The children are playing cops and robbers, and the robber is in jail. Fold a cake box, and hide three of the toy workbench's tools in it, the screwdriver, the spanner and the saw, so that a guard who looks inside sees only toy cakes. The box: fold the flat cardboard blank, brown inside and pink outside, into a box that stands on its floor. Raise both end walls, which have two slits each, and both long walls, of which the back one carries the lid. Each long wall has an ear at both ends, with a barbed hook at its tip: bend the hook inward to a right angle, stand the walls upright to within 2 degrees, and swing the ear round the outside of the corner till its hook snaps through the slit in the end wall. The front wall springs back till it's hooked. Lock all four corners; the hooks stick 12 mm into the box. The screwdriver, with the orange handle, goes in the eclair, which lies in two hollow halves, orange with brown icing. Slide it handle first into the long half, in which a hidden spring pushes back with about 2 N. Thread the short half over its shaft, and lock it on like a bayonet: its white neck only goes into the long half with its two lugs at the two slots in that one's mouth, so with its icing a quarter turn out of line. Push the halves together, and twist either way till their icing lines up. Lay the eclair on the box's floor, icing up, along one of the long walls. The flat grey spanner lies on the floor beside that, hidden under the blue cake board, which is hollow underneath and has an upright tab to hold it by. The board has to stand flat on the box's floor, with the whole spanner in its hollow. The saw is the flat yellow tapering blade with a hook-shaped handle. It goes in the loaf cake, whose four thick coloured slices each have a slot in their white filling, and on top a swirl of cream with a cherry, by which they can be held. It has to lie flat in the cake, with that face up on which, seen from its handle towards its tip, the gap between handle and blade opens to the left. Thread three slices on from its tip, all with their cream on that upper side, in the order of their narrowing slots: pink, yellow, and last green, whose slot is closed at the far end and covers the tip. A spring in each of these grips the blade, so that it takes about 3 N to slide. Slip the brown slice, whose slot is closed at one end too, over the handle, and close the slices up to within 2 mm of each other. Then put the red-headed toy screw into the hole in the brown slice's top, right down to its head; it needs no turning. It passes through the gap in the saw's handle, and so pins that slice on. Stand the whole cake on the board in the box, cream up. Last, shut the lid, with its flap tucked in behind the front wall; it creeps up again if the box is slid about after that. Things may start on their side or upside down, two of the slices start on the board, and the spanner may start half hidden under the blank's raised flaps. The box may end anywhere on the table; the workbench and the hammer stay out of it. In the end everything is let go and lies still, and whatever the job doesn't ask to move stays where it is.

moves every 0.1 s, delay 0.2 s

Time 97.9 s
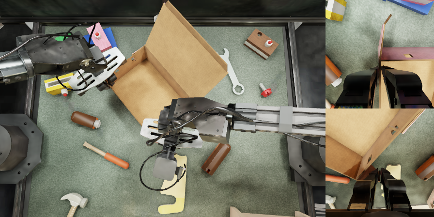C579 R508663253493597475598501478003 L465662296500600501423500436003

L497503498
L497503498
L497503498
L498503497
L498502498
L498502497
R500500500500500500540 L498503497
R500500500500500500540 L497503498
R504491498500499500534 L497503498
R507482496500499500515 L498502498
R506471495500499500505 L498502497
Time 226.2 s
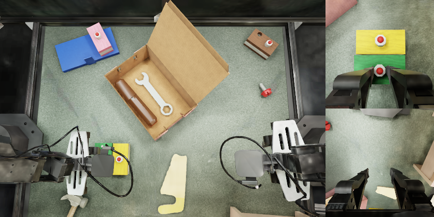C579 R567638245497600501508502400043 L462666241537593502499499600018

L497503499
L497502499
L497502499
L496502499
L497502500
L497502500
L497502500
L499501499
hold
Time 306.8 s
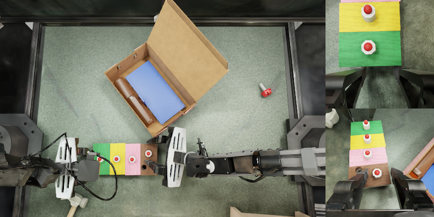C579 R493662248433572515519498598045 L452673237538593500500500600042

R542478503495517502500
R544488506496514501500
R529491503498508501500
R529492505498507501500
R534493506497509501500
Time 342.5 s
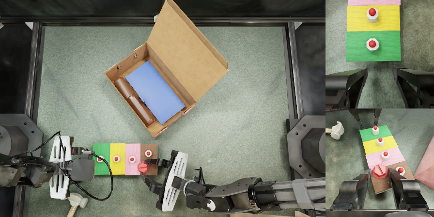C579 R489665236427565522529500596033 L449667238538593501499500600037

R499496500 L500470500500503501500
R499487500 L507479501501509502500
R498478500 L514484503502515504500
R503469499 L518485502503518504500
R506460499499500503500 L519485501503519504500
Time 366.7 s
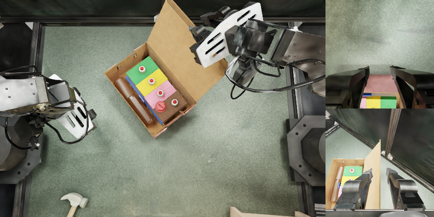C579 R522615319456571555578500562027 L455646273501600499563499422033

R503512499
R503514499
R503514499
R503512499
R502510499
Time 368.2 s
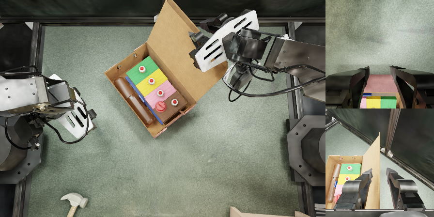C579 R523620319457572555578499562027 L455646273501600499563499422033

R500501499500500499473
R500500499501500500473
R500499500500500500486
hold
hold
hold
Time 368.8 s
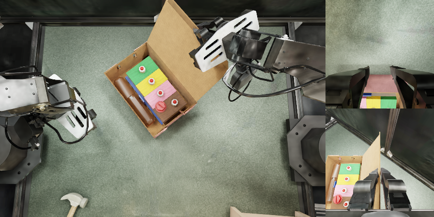C579 R523620319458572555579499562003 L455646273501600499563499422033

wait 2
R499499499
R498499497
R494499493504498496499
R491499489507497492499
R490499487508496491499
R490499489509497489499
R491500490511497487499
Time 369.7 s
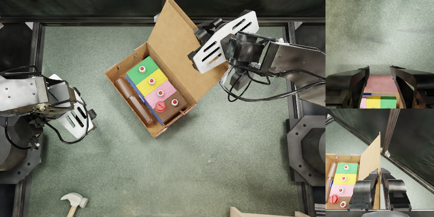C579 R523620319462571559578492561003 L455646273501600499563499422033

R491500491512497486499
R492501491512497485499
R492500492513498485499
R493501492513498484499
R493501493513498485499
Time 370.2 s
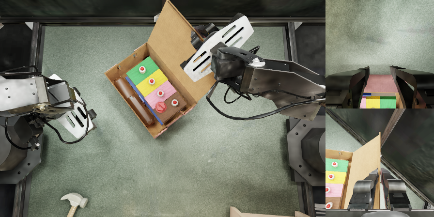C579 R523621318477567571573464558003 L455646273501600499563499422033

R493501493512498485499
R494502494512498484499
R494501495512498485499
R494502494512498485499
R494502495513499484499
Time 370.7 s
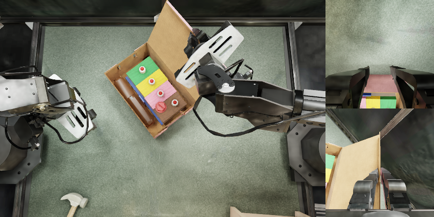C579 R522621318492557582562438548003 L455646273501600499563499422033

R494502496513499484499
R495502496512499484499
R495502496512498485499
R496503497512498485499
R496502497512498485499
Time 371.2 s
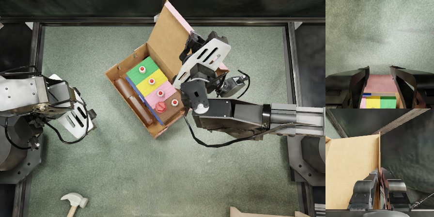C579 R522621318504541591545418535003 L455646273501600499563499422033

R496503498513499484499
R496503499513499484499
R497502499512499485499
R497502500508499490499
R497502500504499495499
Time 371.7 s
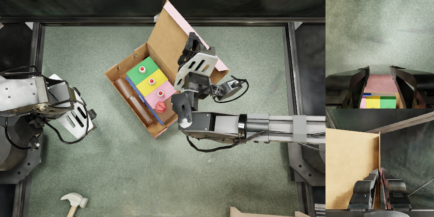C579 R522622318512522597524405519003 L455646273501600499563499422033

R498501500
R497501499
R498502500
R497502500
R498502500
R498502500
R497501499
R498501500
R498501500
R498501500
R497502500
R497502499500499500515
R496501498500499500515
R489498491500498500510
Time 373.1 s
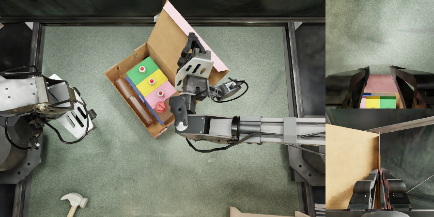C579 R522622318513519597520403516005 L455646273501600499563499422033

R482493484
R481491486
R483491489502500500500
R490486495495502505500
R497481500489504510500
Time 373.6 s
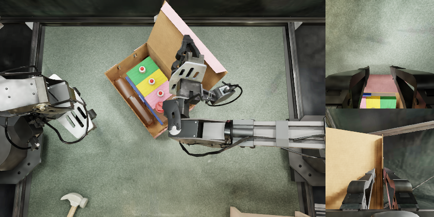C579 R517622315513520597520403517016 L455646273501600499563499422033

R503477505486504514500
R509471510485505516500
R516471515485506517500
R519472516485507517500
R519476517485506517500
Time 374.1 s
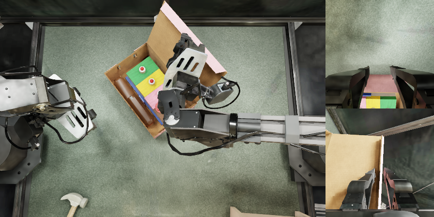C579 R518619316515543589536414536016 L455646273501600499563499422033

R520479517485506517500
R521483517485506517500
R523485519485506517500
R524489519485507517500
R524493519486507516500
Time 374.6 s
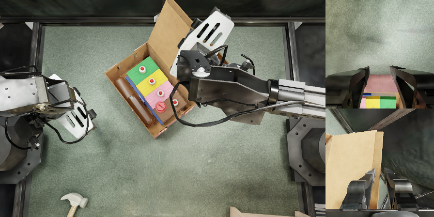C579 R525617320509568573556436553016 L455646273501600499563499422033

R522500515486506515500
R519505512485506515500
R516509508484505515500
R514511507484505515500
R510512504485505516500
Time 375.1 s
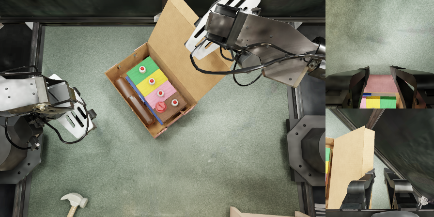C579 R531619326499583555571462559016 L455646273501600499563499422033

R507512502485505516500
R504514500484504515500
R502515498484504515500
R492514486485501514500
R482513475486498513500
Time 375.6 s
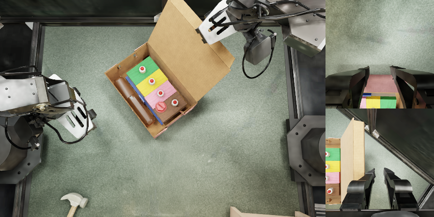C579 R534627328483593533580494559016 L455646273501600499563499422033

R479511471488496510500
R476506469492496506500
R473503469496497503500
R468499465498497501500
R465494464499497500500
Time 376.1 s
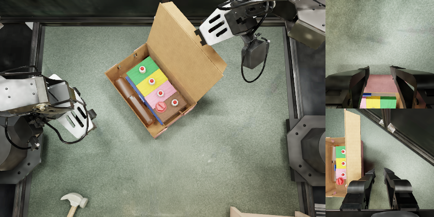C579 R527631320468593518579516560016 L455646273501600499563499422033

R473491474
R474490475
R471487475
R472487477
R470490474
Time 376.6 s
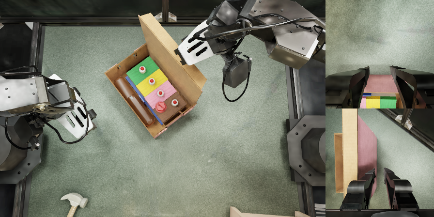C579 R517629310469594516578516561016 L455646273501600499563499422033

R468493473
R472495476
R471501477501500501500
R468505477500502501500
R476504482
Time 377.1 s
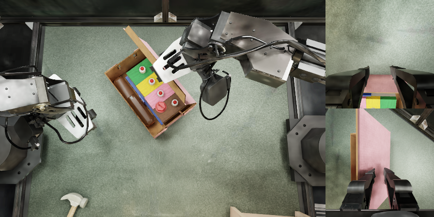C579 R504628300469594516578516561016 L455646273501600499563499422033

R476509482
R472514481501501502500
R476511482
R478514483
R476520482
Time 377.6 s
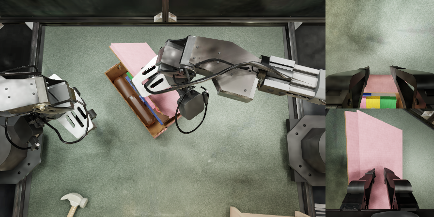C579 R495635294470594517580515558016 L455646273501600499563499422033

R479518484
R482521485500500502500
R483521487
R485522487
R489519488
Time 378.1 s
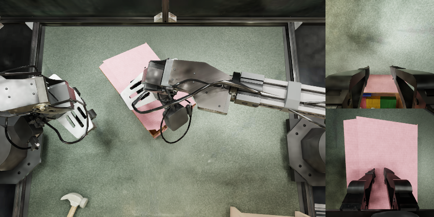C579 R488645291469594517580516558016 L455646273501600499563499422033

R491516489
R494515490
R496514490
R498512491
R499511491
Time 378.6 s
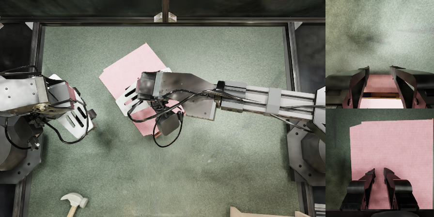C579 R485651289468593518580517558016 L455646273501600499563499422033

R499511492
R499511491
R499511491
R500509492
R500507492
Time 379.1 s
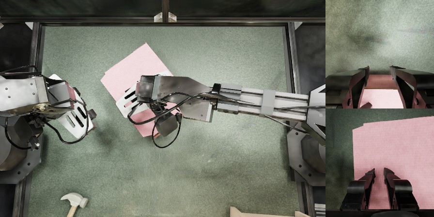C579 R484655289467593518580517558016 L455646273501600499563499422033

R501507492
R502507493
R502507493
R502507493
R501505493
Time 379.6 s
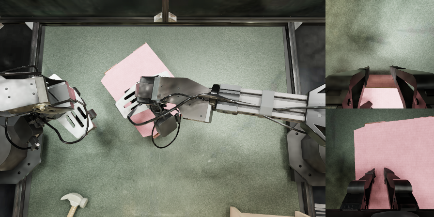C579 R484655289467593518580517558016 L455646273501600499563499422033

R501505492
R501505493
R501506493
R501505493
R502506493
R501506492
R501505493
R501501498500500499484 L502501501506506500493
R501497502500501500484 L504502501512511499493
R504484506499501500495 L506503500515515498500
R506471509 L506505499516516498500
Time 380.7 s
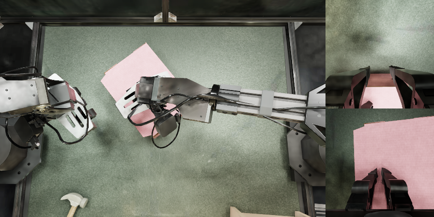C579 R484655289467593518580517558000 L456646274502600505559503419027

R516467519500503501500 L505504500514514498500
R521462528501504503500 L504503500512512499500
R526462533501504504500 L503503501511510499500
R523470527501503503500 L502503500508508499500
R525471522501502503500 L502503500508509499500
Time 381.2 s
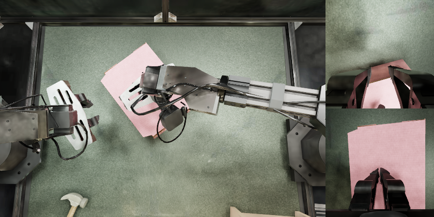C579 R489650293470594517581516557000 L458647274507597523544518412026

R528468520501500503500 L503503500510510499500
R528470518 L503503499510510499500
R530469521 L503504499512512499500
R533469522 L504504500512512499500
R529471518501500502500 L504503500511511499500
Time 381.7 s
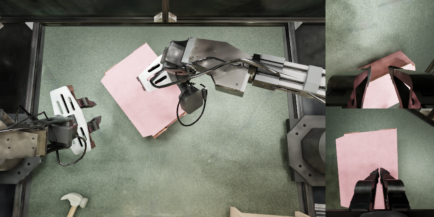C579 R500643302470594517581516556000 L460647275512593535532530410026

R530472520 L504503500511511499500
R532473521 L503504500512512500500
R530473520 L503505500511511500500
R531473521 L503505500512512500500
R529474518501500501500 L503505501512512500500
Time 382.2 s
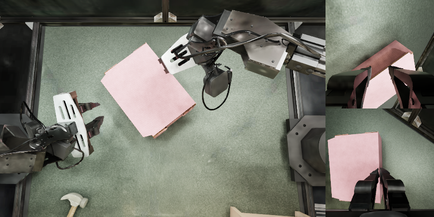C579 R513635310469594517580516557000 L462648275522585549519545413026

R527476516 L503505500511512501500
R519481512 L501505500507508501500
R511487506 L503505499510510500500
R505490502 L504506500514513500500
R504490501 L506507499516516500500
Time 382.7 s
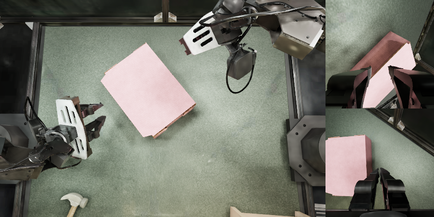C579 R522629316470594517580516557000 L464648275530577556509556418026

R504490501 L507506500517517500500
R503492502 L506506500518518500500
R502497502 L506506500518518501500
R501499502 L506506499518518501500
L506505499518518500500
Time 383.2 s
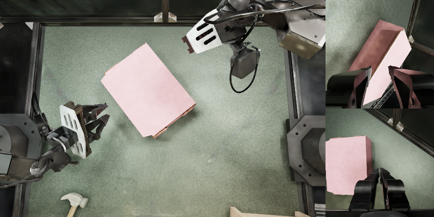C579 R523627316469593517580516557000 L467649276544562564496573432026

L505505499519518500500
L506505499519518501500
L506505498519518501500
L505505499519517501500
L504505499518517500500
